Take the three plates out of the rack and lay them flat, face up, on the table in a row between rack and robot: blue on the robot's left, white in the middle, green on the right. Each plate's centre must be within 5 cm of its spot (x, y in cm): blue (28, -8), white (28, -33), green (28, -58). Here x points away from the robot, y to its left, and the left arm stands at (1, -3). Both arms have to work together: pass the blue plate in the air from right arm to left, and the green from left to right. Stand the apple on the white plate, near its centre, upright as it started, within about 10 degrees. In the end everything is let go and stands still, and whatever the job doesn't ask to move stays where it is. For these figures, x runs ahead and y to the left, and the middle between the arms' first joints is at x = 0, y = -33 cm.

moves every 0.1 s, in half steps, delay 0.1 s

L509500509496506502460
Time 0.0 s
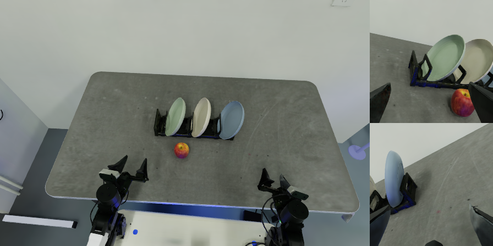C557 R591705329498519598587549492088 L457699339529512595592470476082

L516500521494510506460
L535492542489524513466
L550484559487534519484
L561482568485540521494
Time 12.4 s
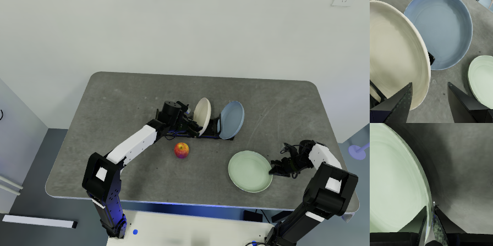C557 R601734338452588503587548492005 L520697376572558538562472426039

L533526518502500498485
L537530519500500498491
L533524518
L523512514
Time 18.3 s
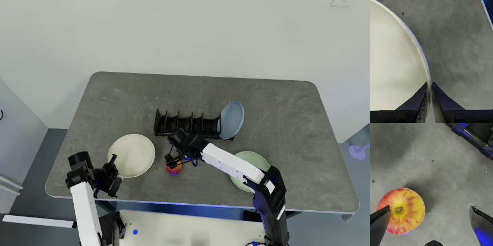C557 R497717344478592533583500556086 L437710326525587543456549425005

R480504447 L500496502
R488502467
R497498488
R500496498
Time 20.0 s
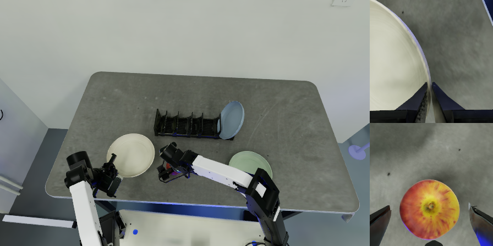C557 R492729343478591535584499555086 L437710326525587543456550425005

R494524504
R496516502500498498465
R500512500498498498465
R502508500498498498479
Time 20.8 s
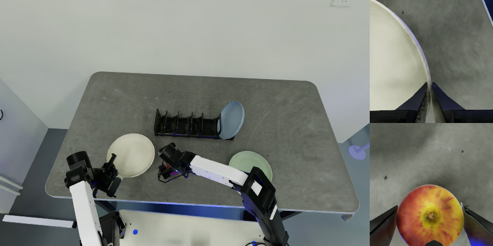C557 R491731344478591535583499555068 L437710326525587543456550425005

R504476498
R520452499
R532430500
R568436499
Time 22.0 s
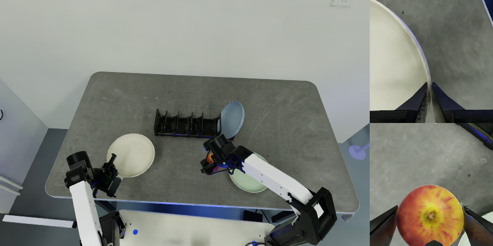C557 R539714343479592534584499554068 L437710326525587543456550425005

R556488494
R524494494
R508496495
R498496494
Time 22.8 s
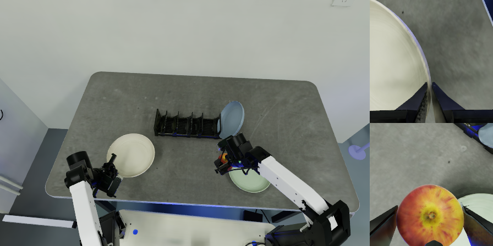C557 R546712343478592534583499555068 L437710326525587543456550425005

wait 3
L518504499
L538508497
L570520497496500500497
L594526497494498502497
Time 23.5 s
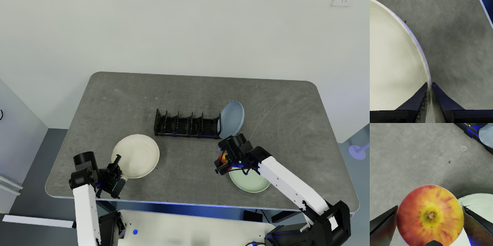C557 R546712342478592534583499555068 L445711325527587541451549428005

L604528499494494502497
L603528505496490502497
L605526509498488502497
L607524509500488500497
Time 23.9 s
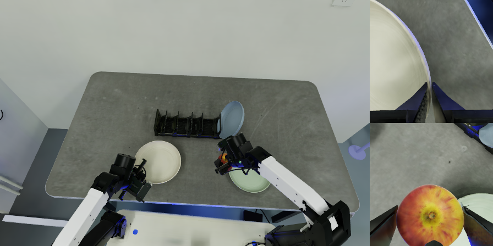C557 R546712342478592534583499556068 L471718323526590535446543428005

L607526511500488500497
L609524512502490500497
L605528515506492498497
L599536513506492496497
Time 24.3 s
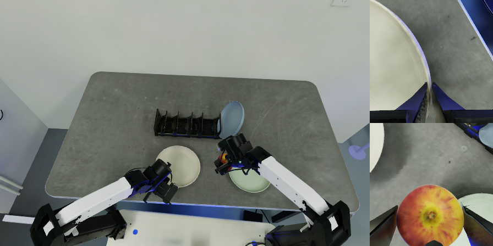C557 R546712342478592534583499556068 L491726322523592532445539426005

L585538512506492496497
L577536513508492493497
L551528514508494495497
L527522514508494495497
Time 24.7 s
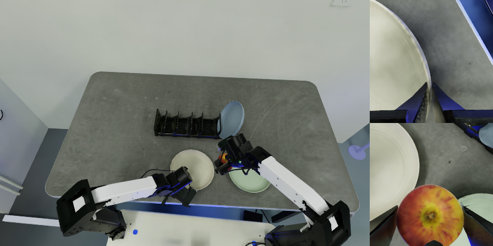C557 R546712342478592534583499556068 L502733322523592533446540426005

L511514513506496496497
L503512508
L498508506502496500515
L498506504502498502515
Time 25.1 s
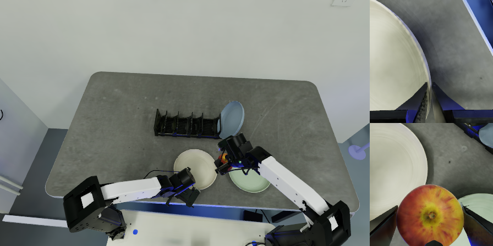C557 R546712342478592534583499556068 L504735323524591535448542426012

L496504504502498502511
L496502504
L498502506
L496502506
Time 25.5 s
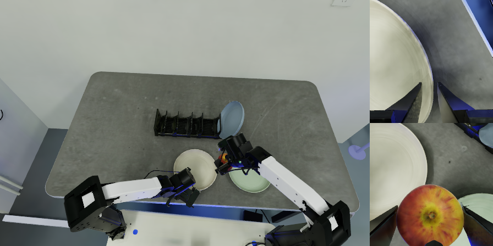C557 R546712342478592534583499556068 L504735323524591535448542426018

L498502504
L496490498
L493480492
R488504499 L487460487502500500500
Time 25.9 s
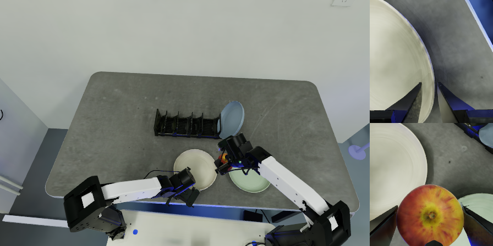C557 R546712342478592534583499556068 L503734323524590536448543426018

R476506500 L483444483502502498500
R446512502 L474438498512512495523
R424516505 L467438512522520492523
R410520506 L464440529529530490513
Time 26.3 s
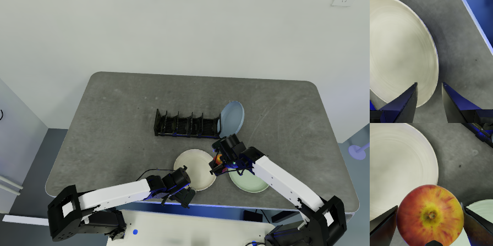C557 R534715341477592532582500558068 L498720324532585543446553435039

R410522508502506502490 L464438535533534490500
R420526508502508502490 L468436536537538487500
R430530507502506502490 L470436534537540485500
R452524507502506500490 L470436534537542487500
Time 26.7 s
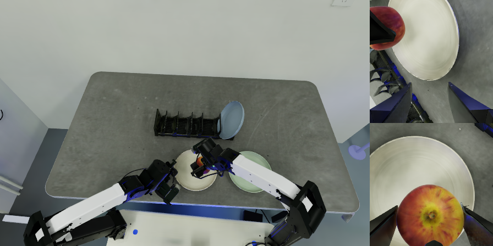C557 R520720341477592532582501558068 L491709331547572552442569457040

R470516508502506500490 L474436532537542487500
R489508509 L483450521529534490500
R497504508 L491464511522528492500
R500502506 L498482502512516495500
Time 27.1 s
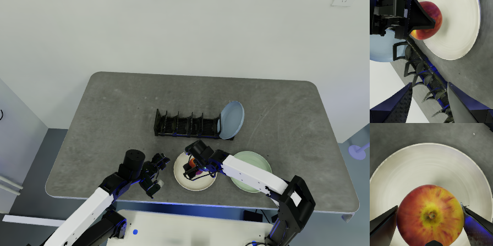C557 R516722341477592533582501557068 L486699336562558553441579483040

R502502506 L504490498506508498500
R502502506 L504496498
R502502506
R500504504
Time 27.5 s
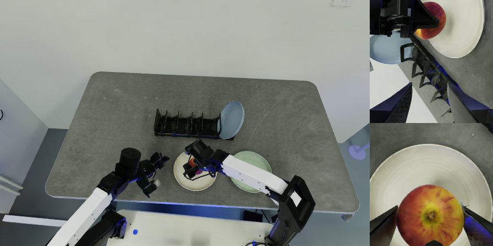C557 R516722342477592533583500556068 L486699336563557553441580485040

hold
hold
hold
hold
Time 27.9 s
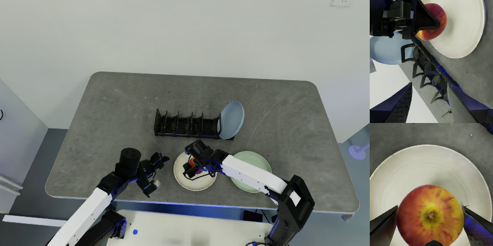C557 R516722342478591534583500555068 L486698336564556553442580486040

R500512500
R500524500
R500534500
R500534500
R500528500
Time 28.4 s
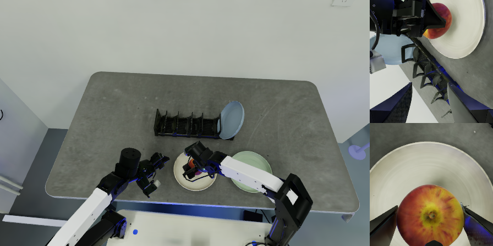C557 R516727342478591534583500555068 L486698336564556552442580486040

R502522500
R502516500
R502512500
R502508500500500500520
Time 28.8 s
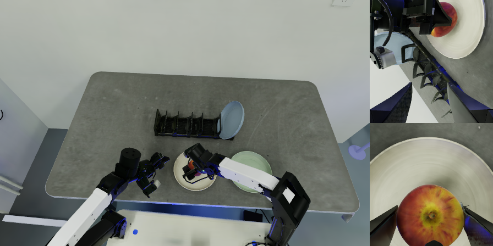C557 R516729342477591534583500555068 L486698336564556552442580486040

R504506498500500500520
R504506498500500498514
R504504498
R504504498
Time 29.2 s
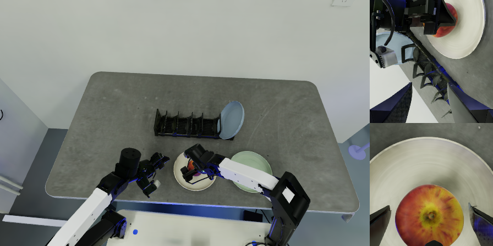C557 R516730343477591535583500555087 L486698336564556552442580486040

R502504498
R502504498
R504490494
R507478489
R513454481
R516434475
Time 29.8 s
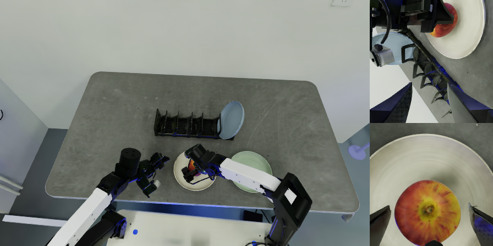C557 R518725340478591534583499555087 L486698336564556552442580486040

R523432488504510500500
R530440504508520499500
R542454525512536497500
R549456541518548497500
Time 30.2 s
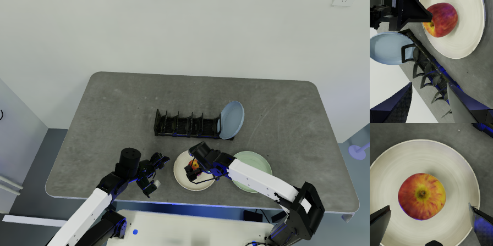C557 R523715342485589543590495542087 L486698336564556552442580486040

R554462548520554495460
R554462550522554496460
R551470547522554496467
R551478543520556497486
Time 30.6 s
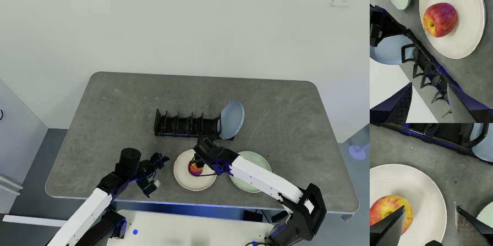C557 R531709350502583555599489513044 L486698336564556552442580486040

R551482539520556497495
R553480538522556494500
R553480538522556494500
R555480538522556494500
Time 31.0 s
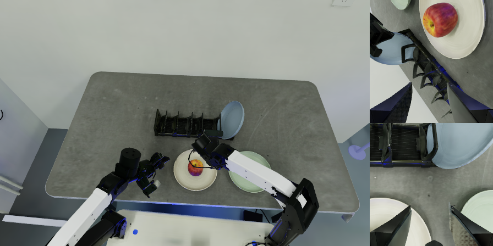C557 R540706357524575561597487478040 L486698336564556552442580486040

R557480536522556494500
R555480534522554494500
R550484533522554494500
R546488533522554494500
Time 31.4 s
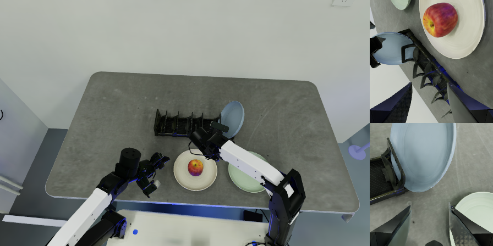C557 R548703365547566558583490445040 L486698336564556552442580486040

R538496531522554494500
R534502530520554493500
R525504520516542493500
R523502510512532493500
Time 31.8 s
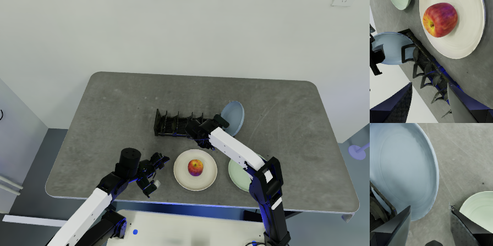C557 R553705372567558547559497420040 L486698336564556552442580486040

R514496503506518496500
R512496499502508496500
R508494497
R506496498
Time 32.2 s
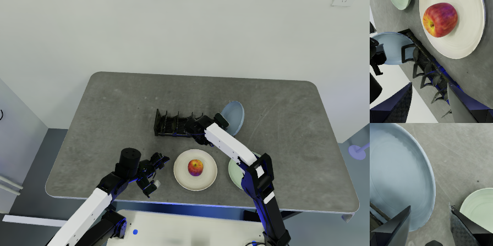C557 R554704372569557545555499416040 L486698336564556552442580486040

R506496498
R506496498
R504498500
hold
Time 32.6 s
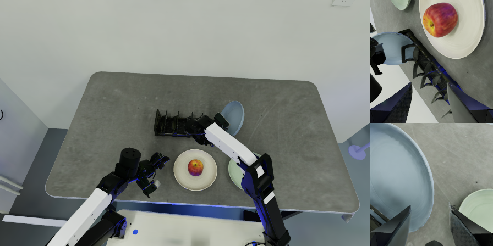C557 R554704372570556544555498416040 L486698336564556552442580486040

hold
hold
hold
R517510507500498498484
R533520516500496498484
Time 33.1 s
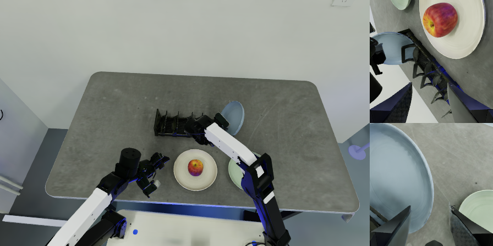C557 R557706373571555544555496416029 L486698336564556552442580486040

R540522521500496500491
R534516526
R521512519
R513510513
